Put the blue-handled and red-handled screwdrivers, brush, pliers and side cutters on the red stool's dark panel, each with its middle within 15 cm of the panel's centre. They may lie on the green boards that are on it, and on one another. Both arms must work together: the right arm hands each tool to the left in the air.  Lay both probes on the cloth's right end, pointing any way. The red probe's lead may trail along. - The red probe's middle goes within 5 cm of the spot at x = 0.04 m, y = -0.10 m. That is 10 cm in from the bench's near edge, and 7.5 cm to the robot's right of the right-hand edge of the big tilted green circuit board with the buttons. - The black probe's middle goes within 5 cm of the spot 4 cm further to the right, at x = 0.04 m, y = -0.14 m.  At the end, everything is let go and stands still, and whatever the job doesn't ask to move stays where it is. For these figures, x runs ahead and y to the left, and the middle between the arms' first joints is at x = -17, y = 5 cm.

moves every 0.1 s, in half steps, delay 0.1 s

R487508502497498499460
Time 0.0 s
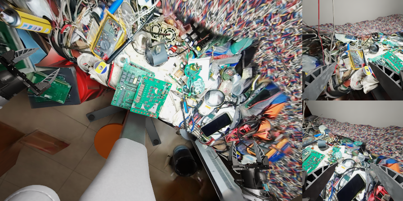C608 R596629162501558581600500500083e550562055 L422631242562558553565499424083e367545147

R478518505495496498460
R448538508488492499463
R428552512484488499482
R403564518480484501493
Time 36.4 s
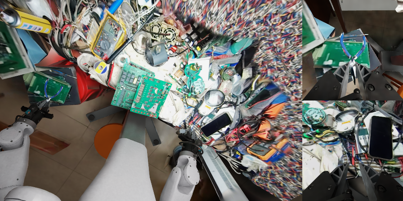C608 R560681148534586537575499433025e503590064 L365701184509591541594506465014e390583117

R496500502
R496500502
R496500502
R496500502
R496500502
R496500502
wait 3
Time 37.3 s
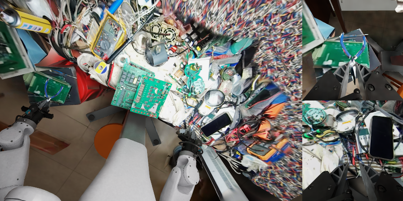C608 R560681148534586538575500434025e504590064 L365701184509591541594506465014e390583117

hold
R501510502 L500508500
R502522504500498500500 L499518498
R506538508500494500500 L499530498
R512548510499492498500 L496536500
R512544510 L496530502
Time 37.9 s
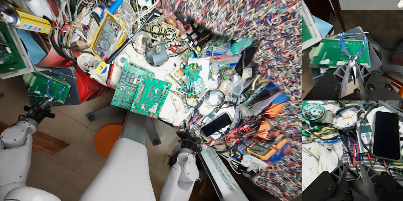C608 R560686149532586538576500435025e505593065 L366705183510591541594506465014e390586118

R509534509 L496522502
R506524508 L496516502
R507518505 L496514502
R504510503 L497506504
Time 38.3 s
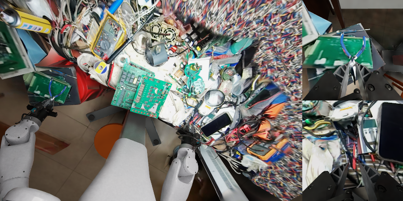C608 R561693151532586539577500436025e508597067 L365710182510591541594506465014e391589121

R503504501
L497498504
L497498504
L497498504
hold
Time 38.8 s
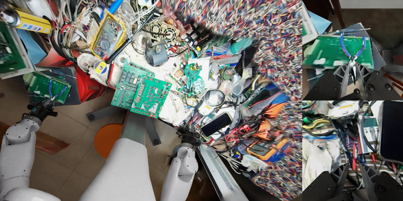C608 R562693151532586539577500436025e508597067 L365711183509591541594506465014e391590121

R502500499500500500475 L498500501501500502516
R500500500500500500475 L500500500501500502516
R500500500498500501487 L502500499500500500513
R502500499498500501492
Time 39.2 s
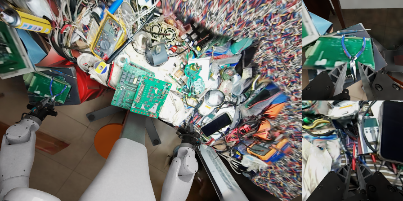C608 R562693151532586539577500436010e509597067 L365710183509591541593507465028e391590121

R502500499500500500492 L500502496
R502500499500500500492 L500502496
L500500496
hold
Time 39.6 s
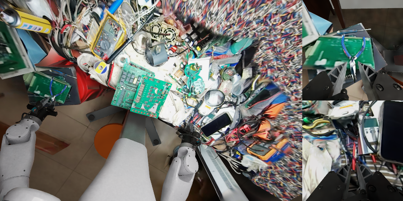C608 R562693151532587538577499437010e509597067 L365710183509591541593507465028e391589121

hold
R500484500 L501484497
R500468500 L501468497
R498438501502486499492 L502440495501504497500
R494414501502472499492 L505418493501510497500
R479396508500450500492 L517394489498528496500
